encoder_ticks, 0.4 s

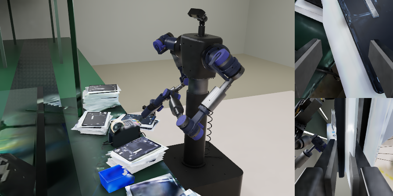R joints 68 -100 -57 -73 98 89 -40, 214 -209 41, 40 92 -1, -1 0 -100, 9. L joints 47 80 -6 -103 -14 67 -55, 336 -67 101, 32 -55 -77, -82 -57 6, 46. Camera 936 1677 930, -32 -88 -34, -94 34 0
2817,909,1395,1217,3160,3065,1593,9,2584,2963,1983,873,1887,2810,1422,46

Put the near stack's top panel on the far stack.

2792,908,1359,1175,3202,3012,1606,0,2598,2963,1959,869,1883,2809,1439,46
